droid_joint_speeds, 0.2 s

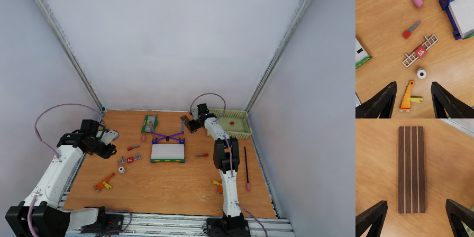R joints 12 139 120 -40 -8 -16, 579 -162 61, 46 25 -85, 49 -87 1, 74. L joints 2 77 74 -68 9 26, 290 290 202, 33 -14 -94, -43 -90 -1, 45. Camera -51 -64 895, 63 2 -77, 3 -100 0

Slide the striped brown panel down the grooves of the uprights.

[0.00, 0.01, 0.03, -0.03, 0.00, 0.00, 0.20, -0.01, 0.00, 0.00, 0.00, -0.03, -0.04, 0.51]
